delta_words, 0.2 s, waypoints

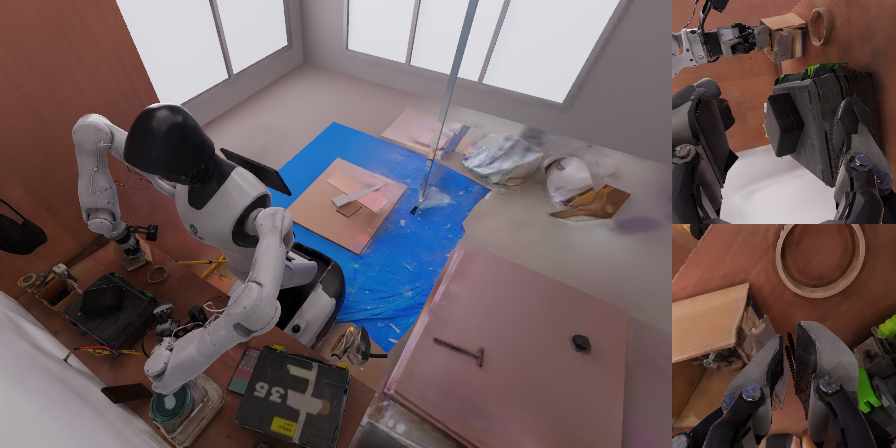R -830 1142 811, 12 99 4, 23 1 -97, 7. L -555 1030 491, -36 35 87, 21 93 -29, 65. Camera 1278, 0 76 65, 100 0 0

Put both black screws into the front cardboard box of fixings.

R left 29 up 10 away 19 ccw 1 tipright 1 close 7 L right 0 tipaway 0 open 1
